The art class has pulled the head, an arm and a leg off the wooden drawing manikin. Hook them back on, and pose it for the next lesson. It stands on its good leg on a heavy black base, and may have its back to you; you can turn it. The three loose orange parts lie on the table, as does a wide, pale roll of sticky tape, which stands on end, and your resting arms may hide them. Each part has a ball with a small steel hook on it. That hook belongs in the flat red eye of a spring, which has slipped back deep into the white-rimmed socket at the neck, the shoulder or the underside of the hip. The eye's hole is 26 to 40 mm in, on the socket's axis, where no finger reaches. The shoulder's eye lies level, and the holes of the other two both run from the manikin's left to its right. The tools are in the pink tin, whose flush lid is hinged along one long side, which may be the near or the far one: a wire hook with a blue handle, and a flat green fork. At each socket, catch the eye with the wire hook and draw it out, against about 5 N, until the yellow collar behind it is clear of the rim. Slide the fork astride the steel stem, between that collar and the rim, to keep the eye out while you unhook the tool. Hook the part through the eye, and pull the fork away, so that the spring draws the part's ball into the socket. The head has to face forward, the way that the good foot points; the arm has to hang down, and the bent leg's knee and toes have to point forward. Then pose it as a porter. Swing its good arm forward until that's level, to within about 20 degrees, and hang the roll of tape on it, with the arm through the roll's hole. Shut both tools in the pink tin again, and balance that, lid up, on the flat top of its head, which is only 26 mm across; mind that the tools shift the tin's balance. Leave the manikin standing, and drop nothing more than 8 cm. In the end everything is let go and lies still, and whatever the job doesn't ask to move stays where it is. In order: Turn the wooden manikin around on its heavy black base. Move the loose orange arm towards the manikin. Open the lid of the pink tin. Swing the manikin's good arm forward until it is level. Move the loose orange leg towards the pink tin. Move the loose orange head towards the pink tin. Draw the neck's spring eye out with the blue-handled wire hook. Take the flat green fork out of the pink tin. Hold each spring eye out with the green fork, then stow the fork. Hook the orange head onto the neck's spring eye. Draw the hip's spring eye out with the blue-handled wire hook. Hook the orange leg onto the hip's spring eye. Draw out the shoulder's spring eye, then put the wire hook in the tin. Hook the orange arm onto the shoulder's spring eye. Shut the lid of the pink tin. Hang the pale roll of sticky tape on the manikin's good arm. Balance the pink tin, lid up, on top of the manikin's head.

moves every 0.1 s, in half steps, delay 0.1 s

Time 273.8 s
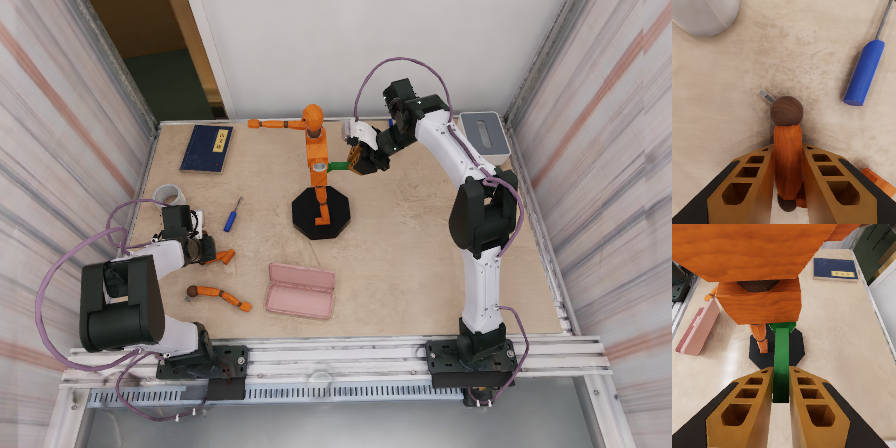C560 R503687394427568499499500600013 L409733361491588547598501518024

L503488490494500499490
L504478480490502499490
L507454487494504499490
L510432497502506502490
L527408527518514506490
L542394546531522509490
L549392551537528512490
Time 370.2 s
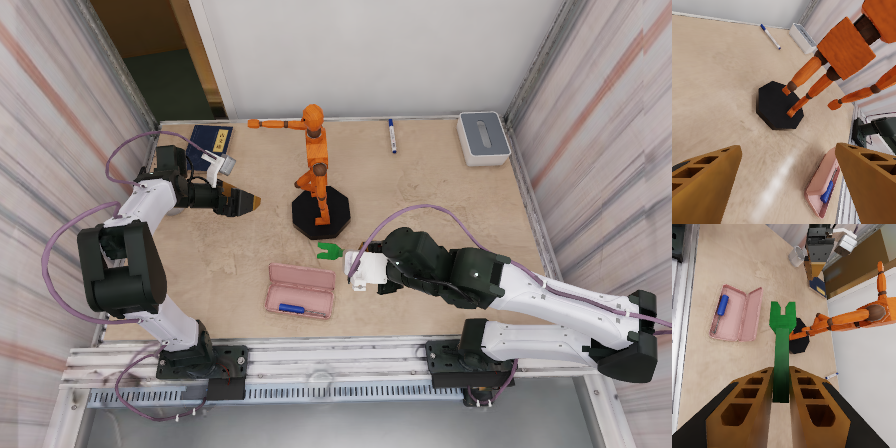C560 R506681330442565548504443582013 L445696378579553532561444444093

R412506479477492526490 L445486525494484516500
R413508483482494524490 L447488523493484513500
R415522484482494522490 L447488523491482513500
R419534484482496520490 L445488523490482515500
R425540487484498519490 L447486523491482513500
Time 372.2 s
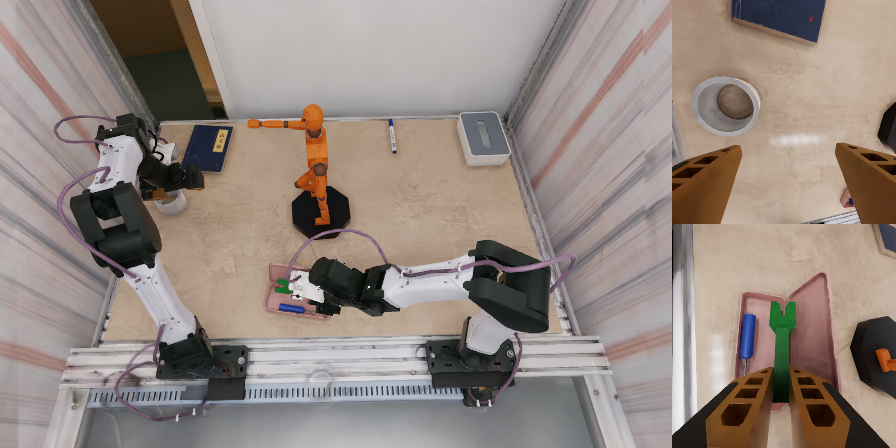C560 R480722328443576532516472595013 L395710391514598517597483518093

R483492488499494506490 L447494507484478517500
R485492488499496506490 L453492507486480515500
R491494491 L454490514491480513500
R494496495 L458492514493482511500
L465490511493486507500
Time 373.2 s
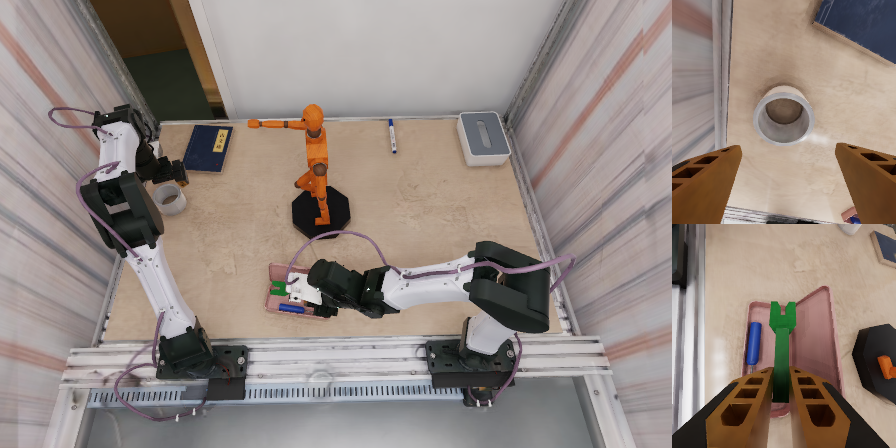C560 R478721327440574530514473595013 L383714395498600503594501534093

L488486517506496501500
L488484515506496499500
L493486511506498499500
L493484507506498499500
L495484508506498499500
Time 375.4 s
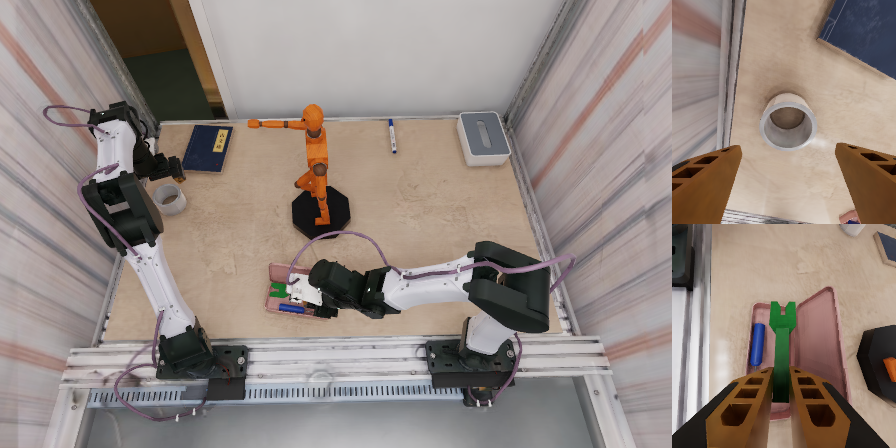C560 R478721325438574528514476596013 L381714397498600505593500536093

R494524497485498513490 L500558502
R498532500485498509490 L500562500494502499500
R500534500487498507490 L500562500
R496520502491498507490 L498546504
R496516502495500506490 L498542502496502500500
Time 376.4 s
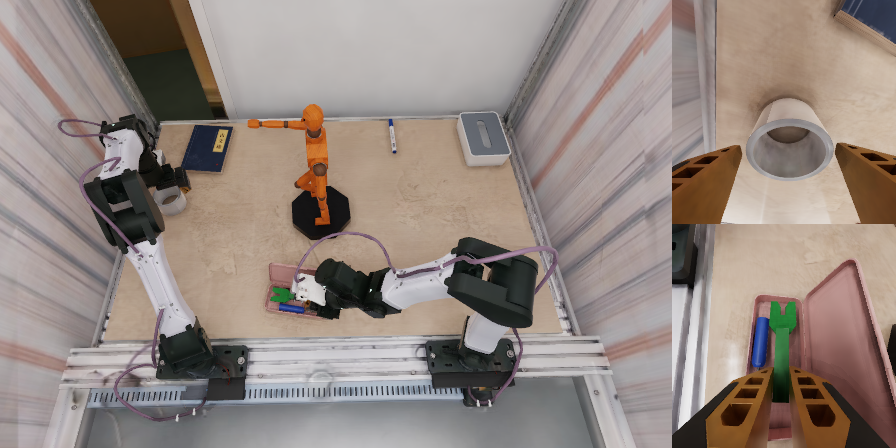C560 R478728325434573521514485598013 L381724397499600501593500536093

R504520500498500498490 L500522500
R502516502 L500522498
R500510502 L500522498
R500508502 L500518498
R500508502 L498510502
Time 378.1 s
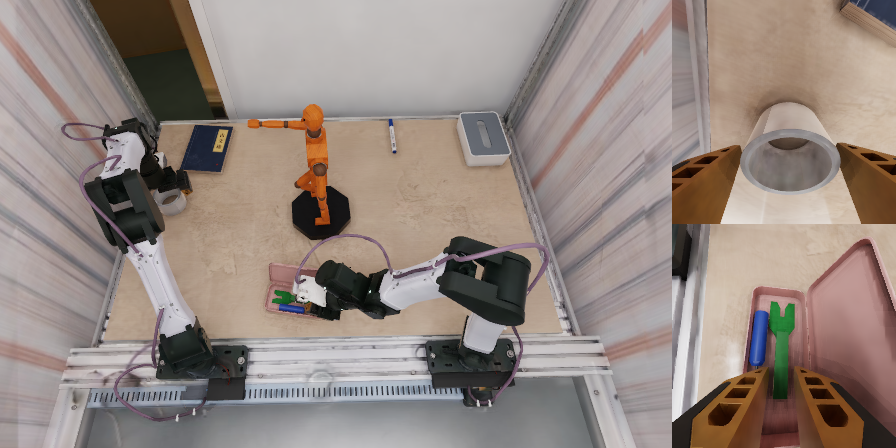C560 R478731325435573520514486598022 L381727397499600501593500536093

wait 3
R508492497498500496500
R517482494495500489500
R517464494495500489500
R515444493495500493500
R509420493494502499500
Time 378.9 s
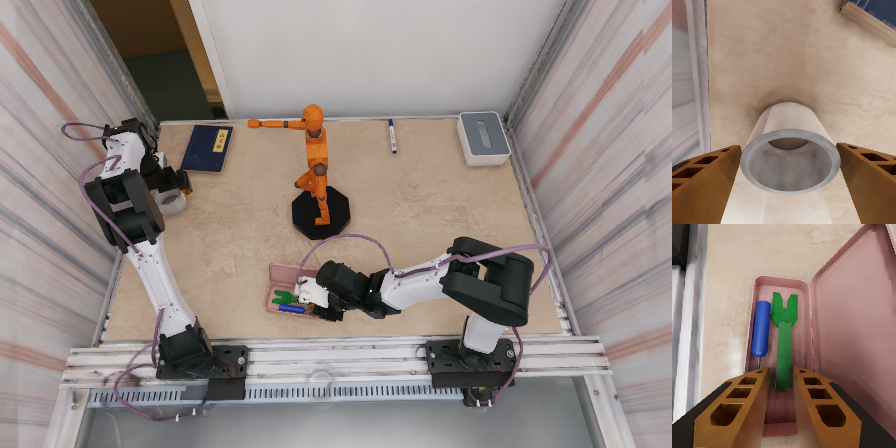C560 R481730324438576518514487598022 L381727397499600501593500536093

R511412487492504501500
R517398488488506501500
R523386488486506503500
R516374504487506509494
R512370519487506513494
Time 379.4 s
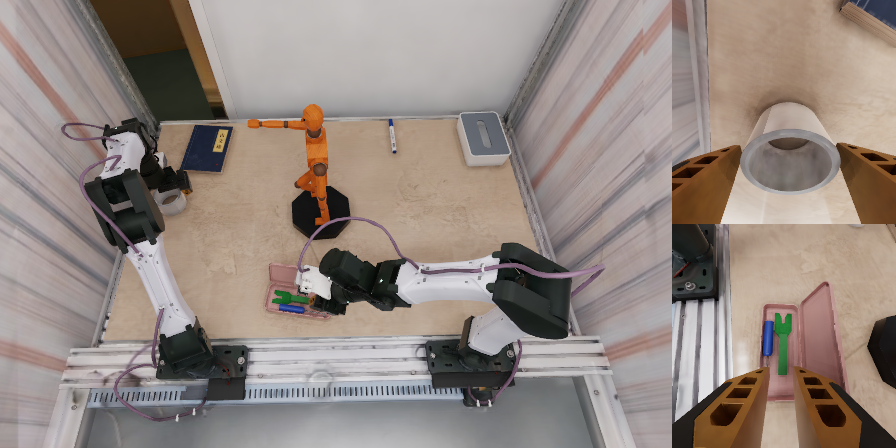C560 R482714324435574517517492598021 L381727397499600501593500536093

R500380544490504517490
R490388561492500519491
R483422571498496520493
R477454570502490516495
R474486560505488513500
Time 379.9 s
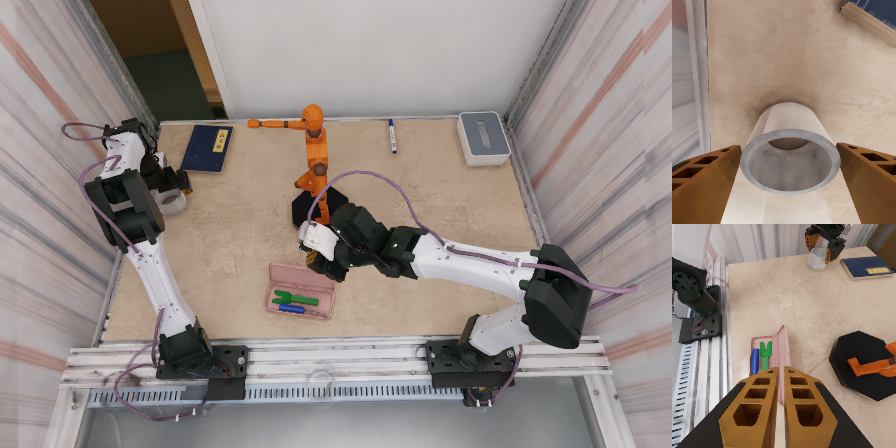C560 R480694339426565519524499597000 L381727397499600501593500536093

R471512553507486511500
R467516553511486513500
R467508547513486515500
R472518537511486511500
R475520528511486511500
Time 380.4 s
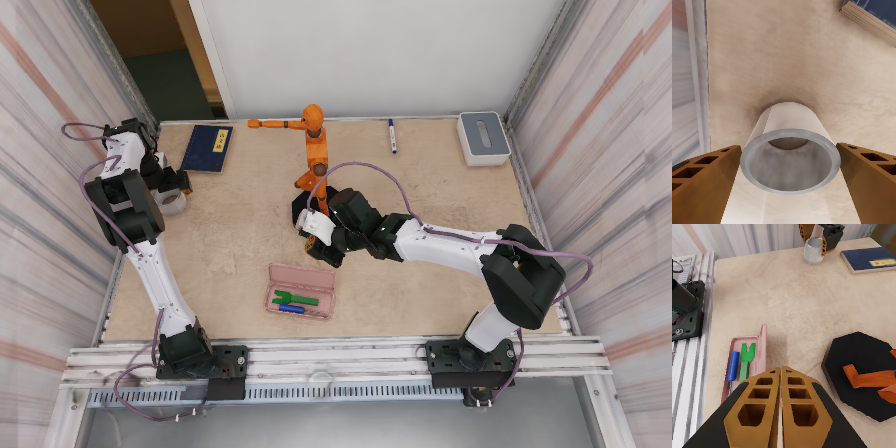C560 R478704348426565516522501598000 L381727397499600501593500536093

R480522522509488509500
R486524515508490505500
R491524509506490503500
R494522503506490503500
R496522502504492500500
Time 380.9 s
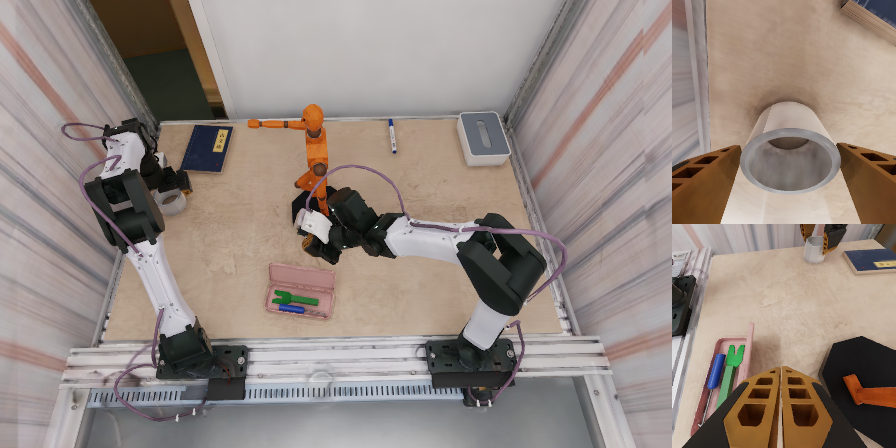C560 R476710352424563514518500598000 L381727397499600501593500536093

R498514500504494500500
R498510500502494500500
R500510500502494500500
R500516500
R502520498500494498500
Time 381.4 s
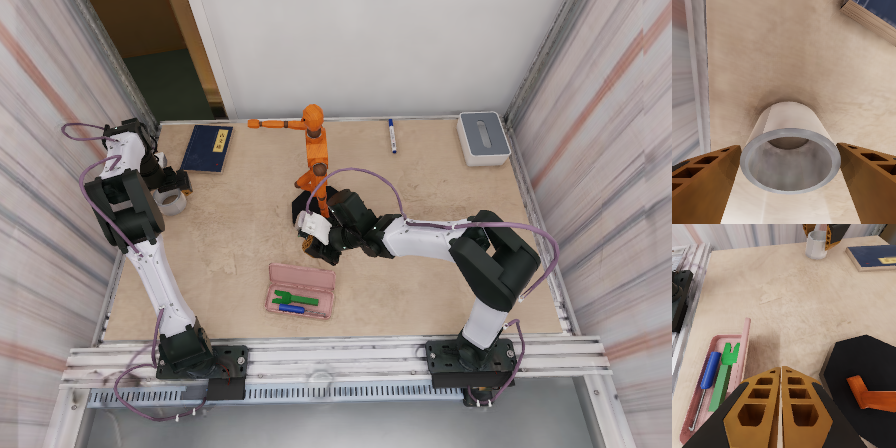C560 R476713352424563513517500598000 L381727397499600501593500536093

R502518496
R500510496
R500504496
R498502498
R498502496
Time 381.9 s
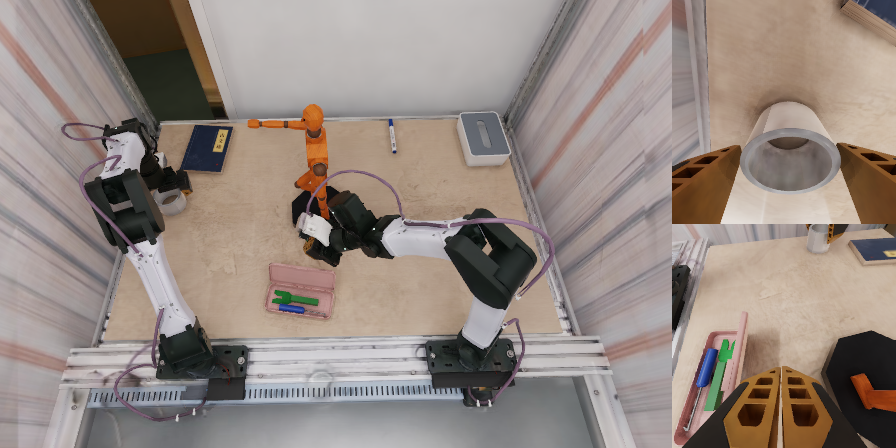C560 R476715352424564512517501599000 L381727397499600501593500536093

R498502496
hold
hold
hold
hold
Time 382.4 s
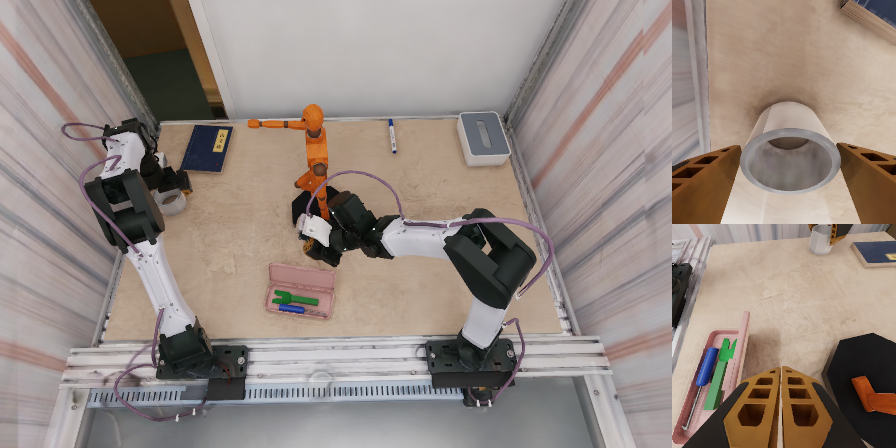C560 R476715352424564511515500599000 L381727397499600501593500536093

hold
hold
R495518506504500502500
R491536511507500507500
R496554500502500502500
R501556488498500498500
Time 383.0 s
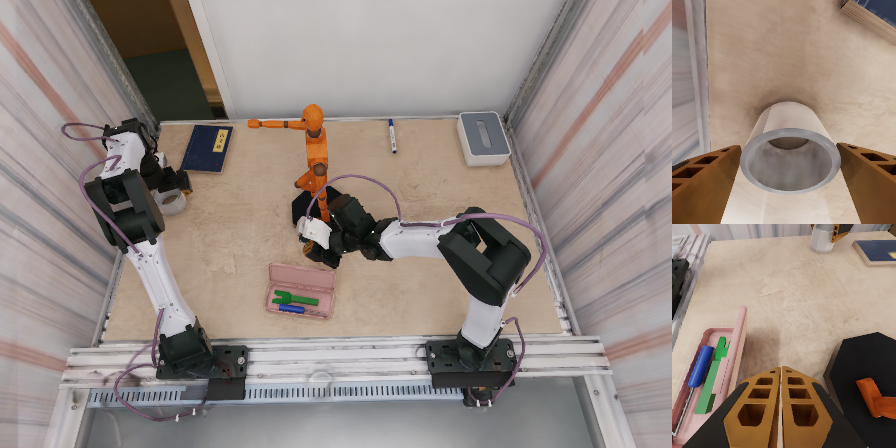C560 R476720352424564511514500599000 L381727397499600501593500536093

R500516476498502496500
R500490464497504494500
R492464461
R490448455502506500500
R493444451502508502500
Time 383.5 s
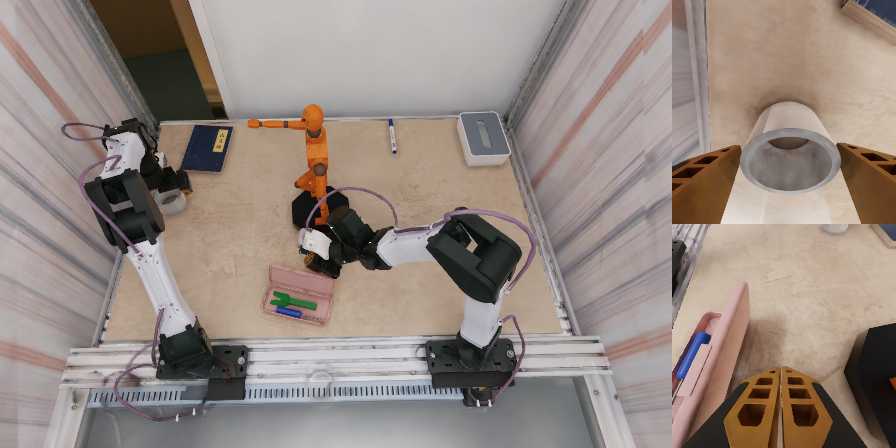C560 R476725347425565509513501599000 L381727397499600501593500536093

R495448449502510500500
R495460447500510500500
R495470449500512500500
R495482449500512502500
R491488451502512504500
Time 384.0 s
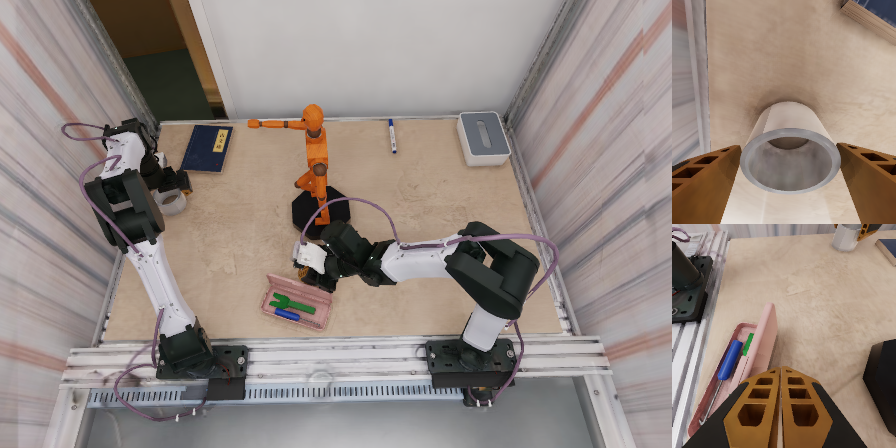C560 R474719335424564509512500599000 L381727397499600501593500536093

R488490455503510506500
R484490460505510509500
R483492470505510511500
R484496476505508511500
R487492493503510508500
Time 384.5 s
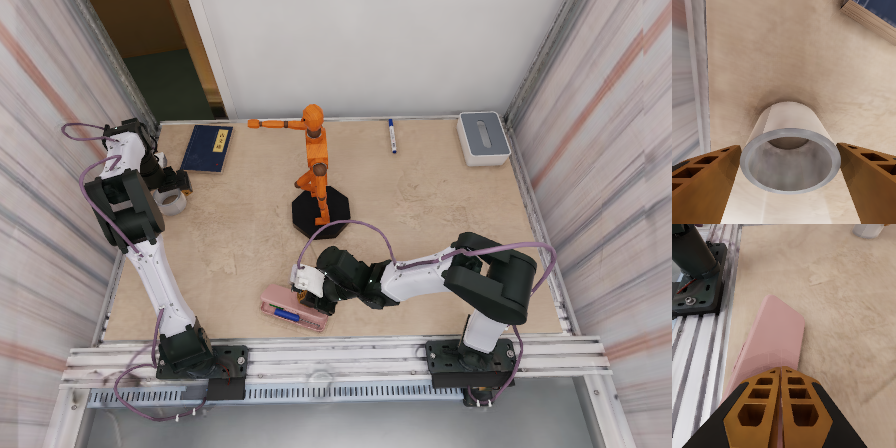C560 R473724324425565508511500599000 L381727397499600501593500536093

R488498497503510506500
R490506497502508504500
R493514491502508502500
R495516493502506500500
R494510495502508502500
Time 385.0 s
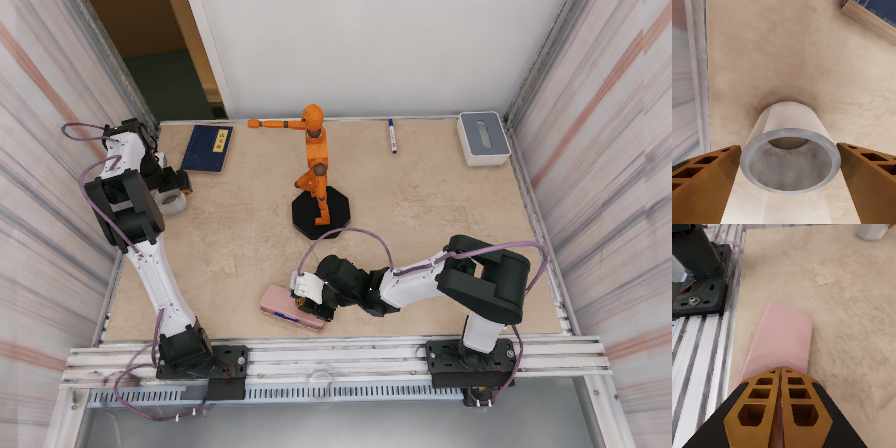C560 R472726321423564508511500599000 L381727397499600501593500536093

R496506500502508502500
R496506500502508500500
R498508498500506500500
R498510498500506498500
R498506500500506498500
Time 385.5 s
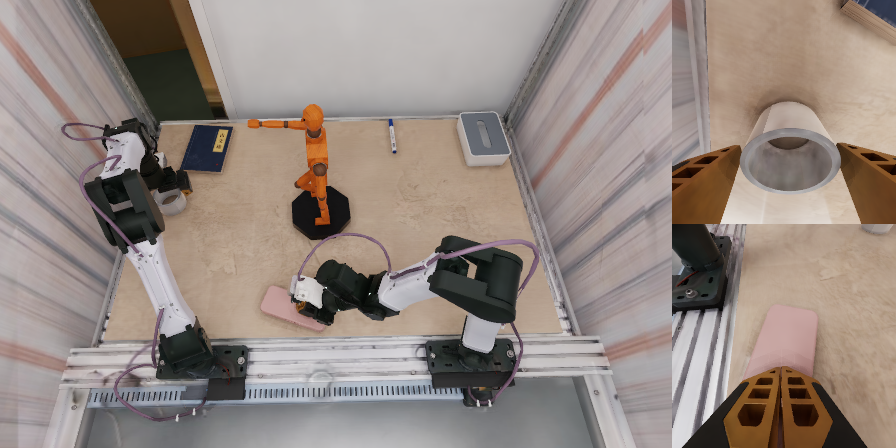C560 R472728320423564508511500599000 L381727397499600501593500536093

R500506500500508498500
R502506500500508498500
R502506500500508498500
R502506500500506496500
R502506500500506496500
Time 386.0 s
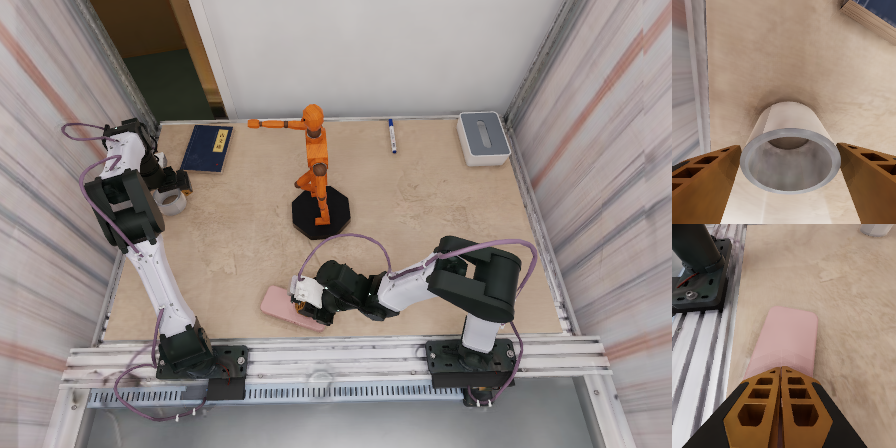C560 R472728320423563509511500599000 L381727397499600501593500536093

R502506500500506496500
R502506500
R504506500
R504506500
R504506500
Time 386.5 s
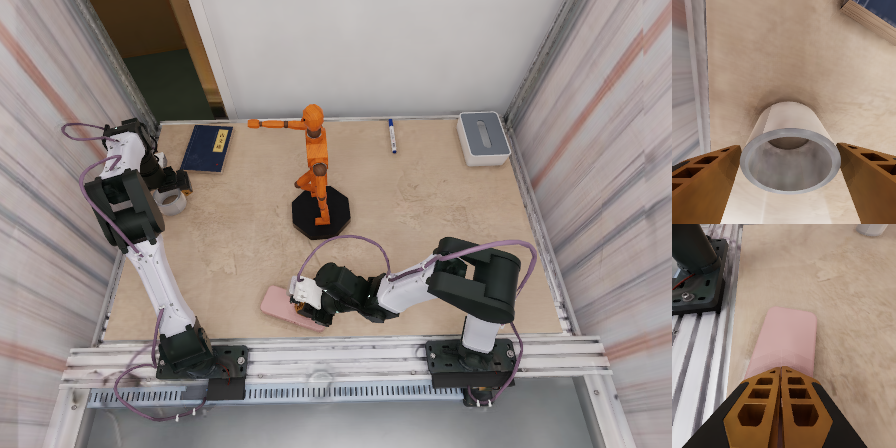C560 R472728320423563511514500599000 L381727397499600501593500536093

R504506500
R504506500
R504506500 L500500500498500500494
R504506500 L500500500498500500494
R504506498 L500500500500500500488
R504506500 L498500502500498500488
R504506500 L498500502500500500488
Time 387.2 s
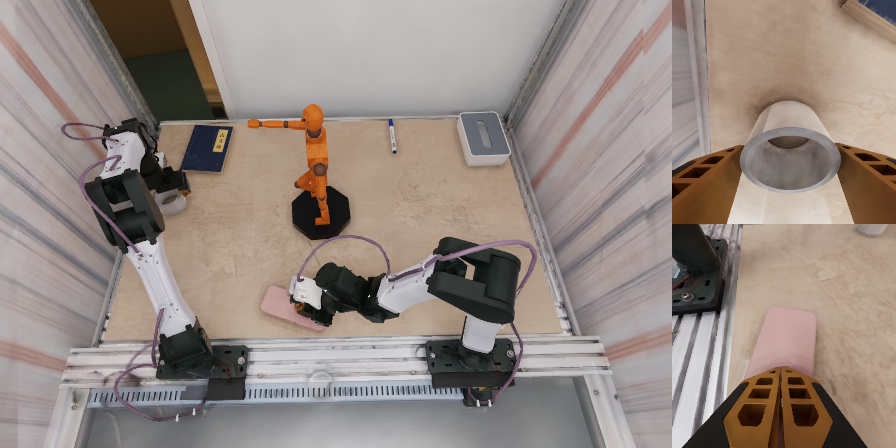C560 R472728320423563511514500599000 L381727397499600500593500536081

R504506500 L500500502500500500488
R504506500 L500500502500500500488
R504506500 L500500502500500500494
R504506500 L500500500500500500494
R504506500 L505478492496500498494
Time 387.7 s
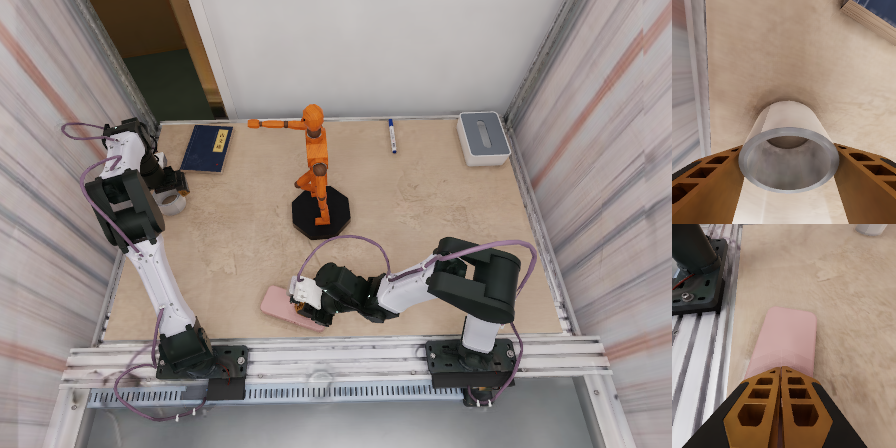C560 R472728320423563511514500599000 L381727397499600500593500536076

R502504500 L508456483492500495504
R510498497497500494500 L509434493500504496500
R517488494495500487500 L512426503509506495500
R514462499497502492500 L521428514521514494500
R512438505498504498500 L528422523533522491500
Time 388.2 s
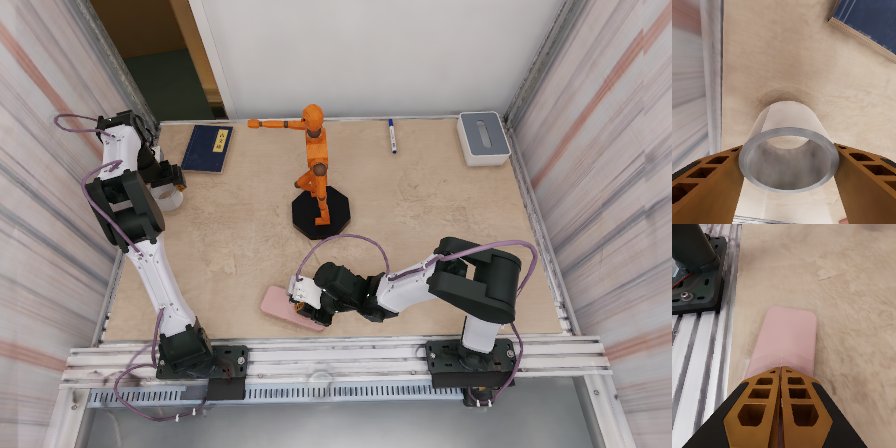C560 R472728320425565511514500599000 L381720397500600500594500535076

R505410515503512514500 L536416524543526488500
R490382523507518533500 L540408526552528487500
R476380524508518539500 L531416529547522491500
R477392510514520546540 L531422531547524491500
R484410496515522548540 L533428527549526489500
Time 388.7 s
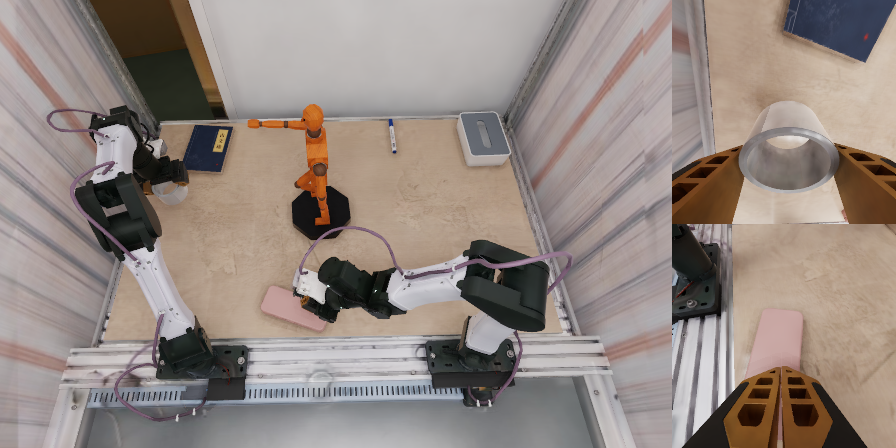C560 R476721322427567517522499598008 L387712397508599513597489523076

R484428480515518550540 L540426520552528487500
R474426481515516554540 L542414522556530487500
R465424492511512553540 L539406528559530488500
R462430496509510551526 L537404530561530488500
R465442505506508545510 L540410526560530486500
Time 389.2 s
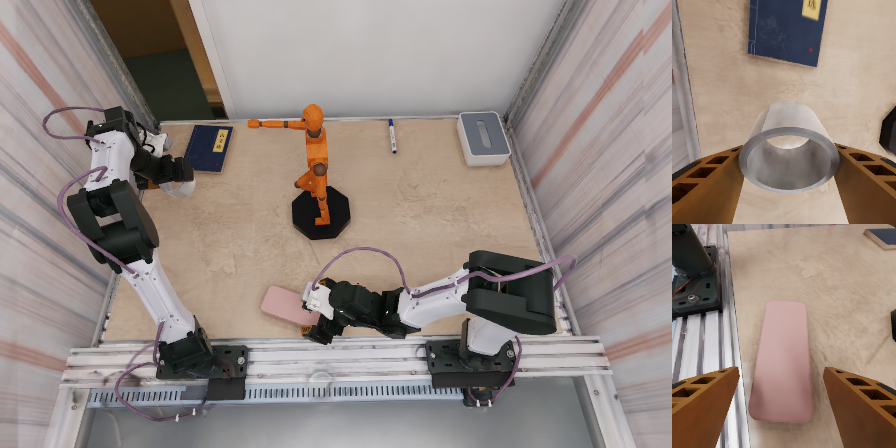C560 R479723317425561526529496596086 L394706397520594529597477506076

R469454507504506541500 L540410524560530486500
R471454511502504536500 L542410522560530486500
R469452511502502536500 L544406522562532486500
R471448511503502534500 L544402520562532486500
R473452511503502530500 L544400520564532486500
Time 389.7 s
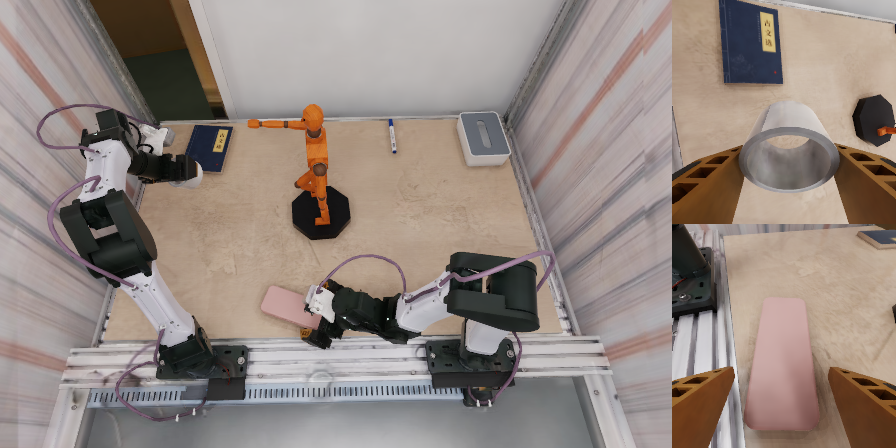C560 R479728317423558528532496595092 L402698398536582546593468485076

R473446509503500530500 L545400516564532486500
R473442511503500530500 L545400514564532486500
R473440511503500530500 L545400512564532486500
R473442509503500530500 L545398512563532488500
R473442507503500528500 L547396509565532488500
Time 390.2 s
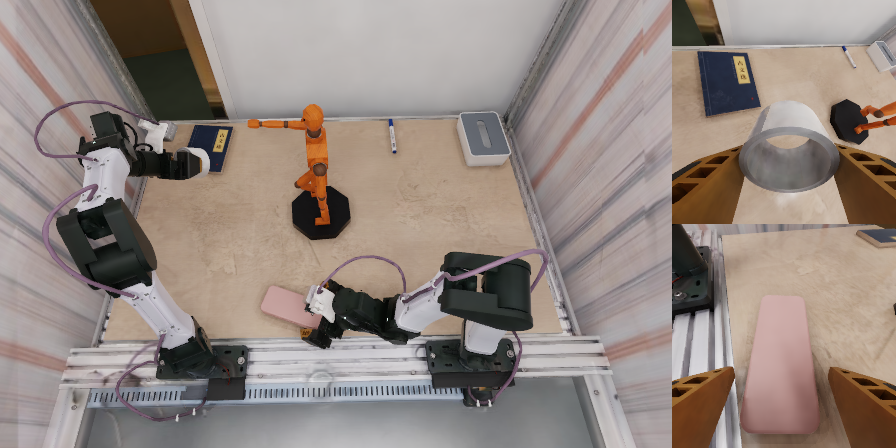C560 R479728318423557529533497594092 L408691399549567556587465466076

R473442505503500528500 L548394507566534486500
R473444505501500526500 L550394505566534486500
R475448506502500524500 L550394503566534486500
R478452504502500522500 L548394499565534488500
R482458502502498518500 L551392497567536489500
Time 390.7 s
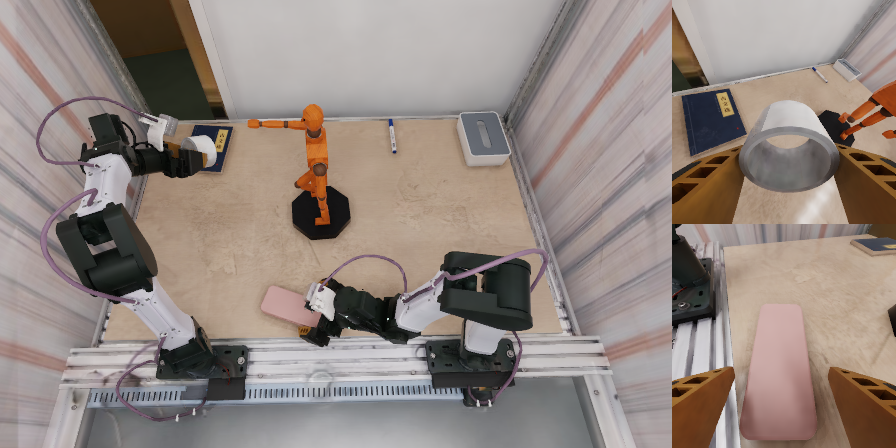C560 R478725319420553530534498594092 L415682401564546561577467445076

R486468499503498514500 L553388495567536489500
R492480499501498508500 L553390491567536489500
R498494498 L554394487563534488500
L556396483561534490500
R502504498 L554400481555532489500
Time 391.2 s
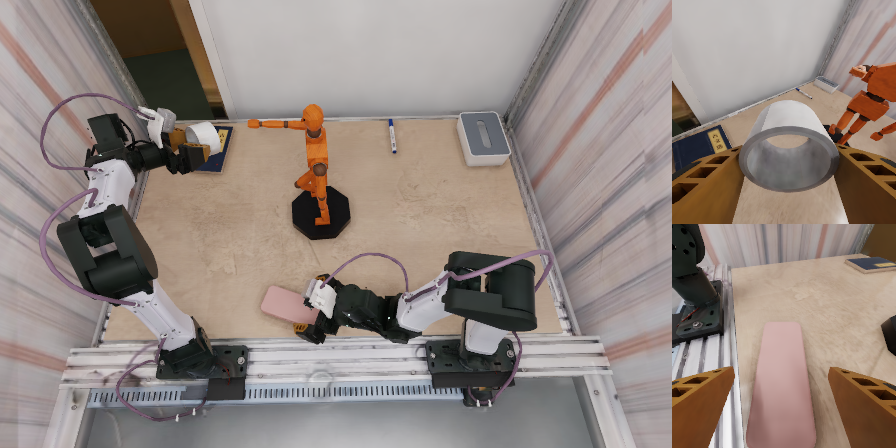C560 R476720319417547530533500594092 L419675403574528562567477430076

R502504498 L550404479553530491500
L545410476547528493500
L543414474545526494500
L535424473538520498500
L535432471534520499500
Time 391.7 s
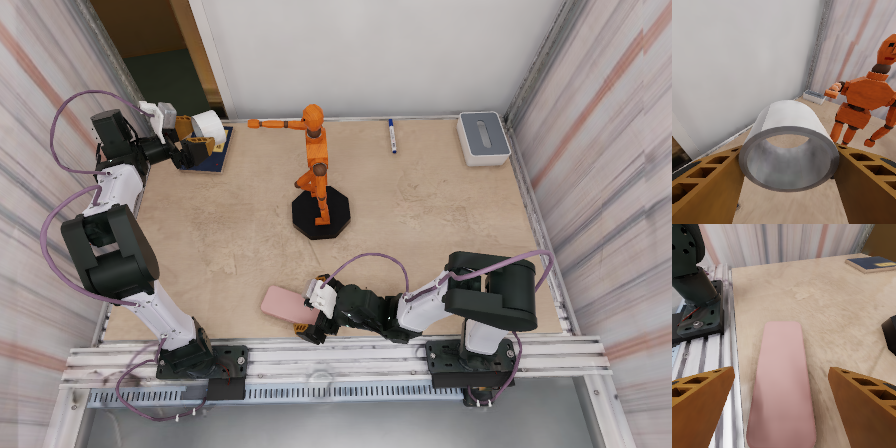C560 R476721319417547530533500594092 L424668404581512557558486420076

L533436471532518499500
L531440471530518501500
L531448471528518501500
L531448471526516501500
L533456471524516500500
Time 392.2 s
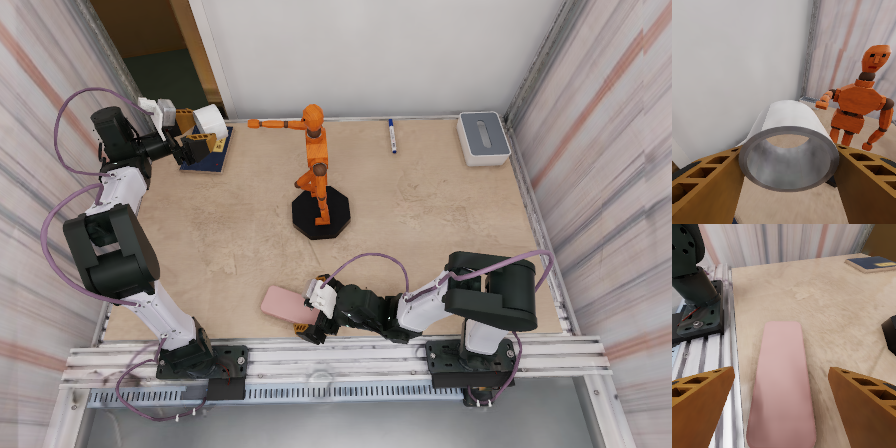C560 R476721319417547530533500594092 L426663404584506554554491417076

L533462471522516500500
L529466473520514500500
L523470474518512502500
L518474476516512502500
L518476478514510503500
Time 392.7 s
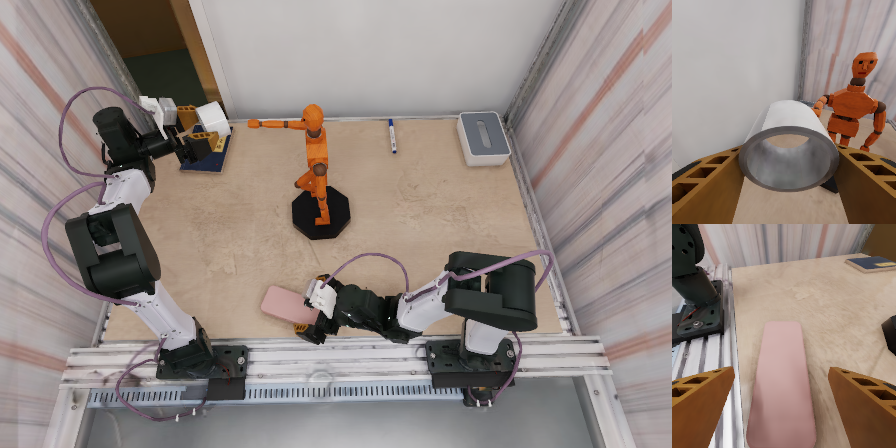C560 R476721319417547530533500594092 L428661404586502551551494414076

L516480477514510503500
L516482477514508503500
L514482479512508503500
L512480485512504503500
L507476489510502503500
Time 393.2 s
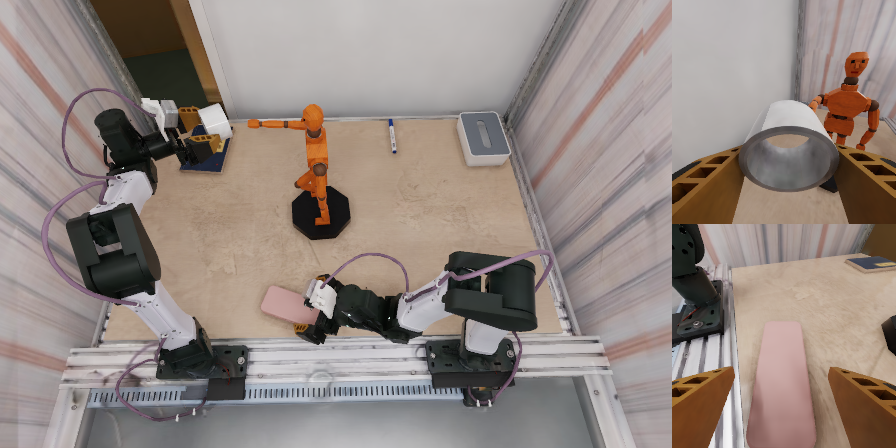C560 R476721319417547530533500594092 L430661402588501548548496412076

L503480490508500503500
L501488494
hold
L498506504
L498508504
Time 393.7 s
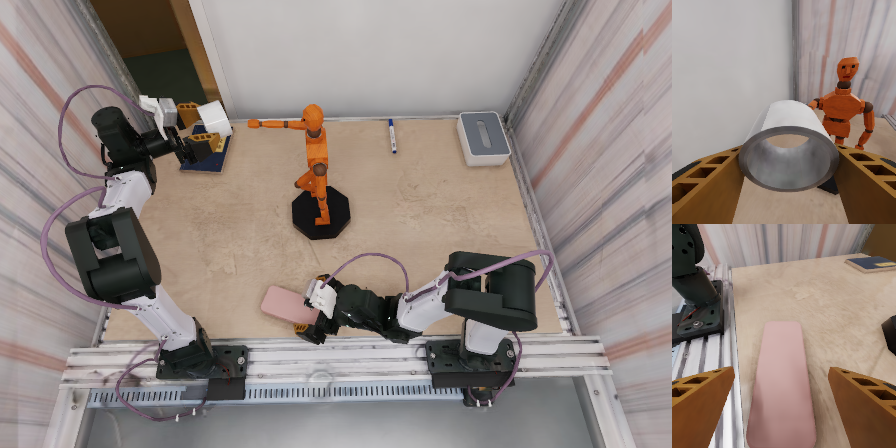C560 R476721319417547530533500594092 L431657401588500547547501412076

L498506504
L498506504
L498506504
L498506504
L498506504
L498506504
L498506504
L506508505498502500500
L512508505498504498500
L516508506
L520510506498506500500
L519512508498506500500
L517514510498506500500
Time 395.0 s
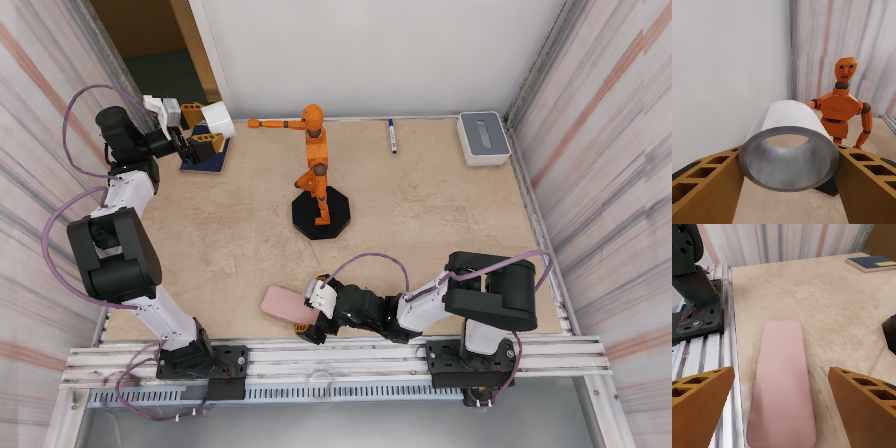C560 R476721319417547530533500594092 L433658400589500545545500411076

L513512509
L507512511
L501512510
L499512512
L499512512
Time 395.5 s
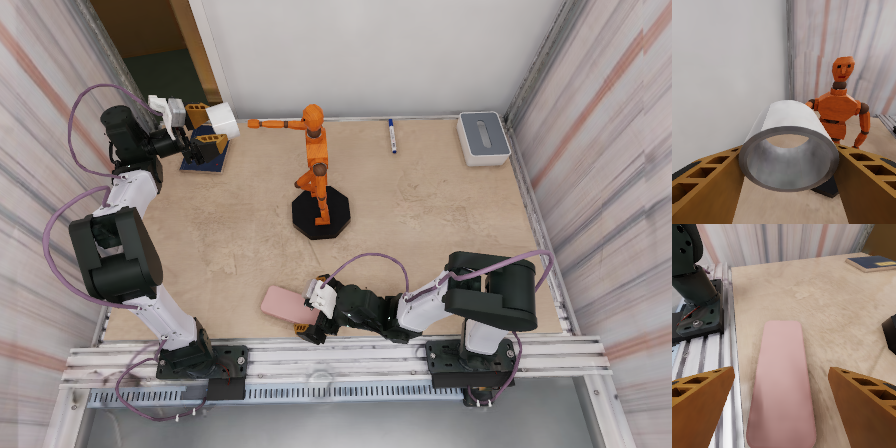C560 R476721319417547530533500594092 L435658400590500544544500410076

L501510510
L501506508
L501498506
L500494504
L500492502
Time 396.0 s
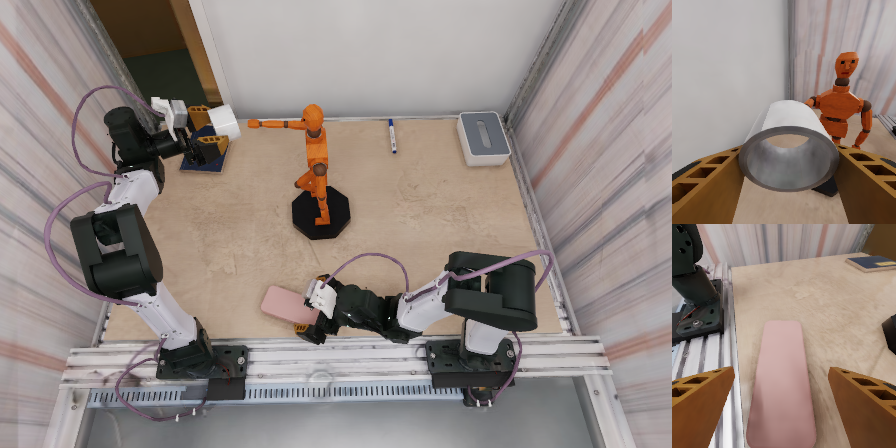C560 R476721319417547530533500594092 L435660401590500543543498410076

L500494500
L500496500
hold
hold
hold
hold
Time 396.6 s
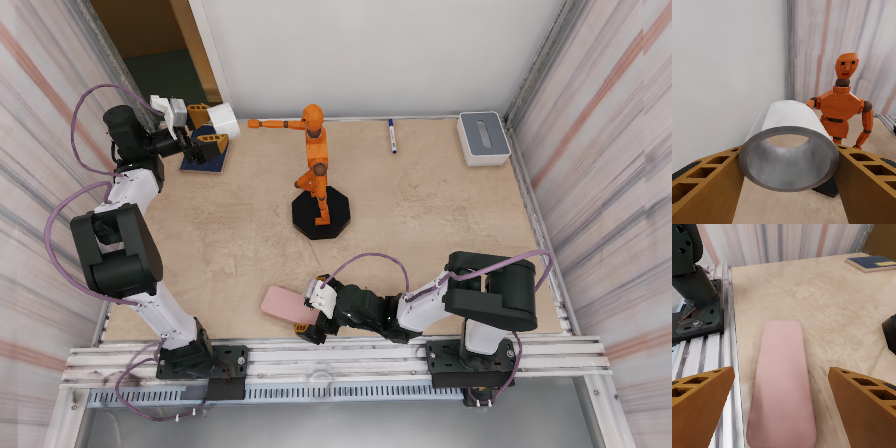C560 R476721319417547530533500594092 L435659402590500543543499410076

hold
R494504501501500506500 L510502499500506500500
R490508503503500510500 L518504500498510500500
R492522503501500508500 L530506501498514500500
R492530503501500506500 L534510499498518500500
R492524503501500506500 L542514500496520500500
R492518503501500508500 L546514501496520500500
R492512503501500508500 L550514501496520500500
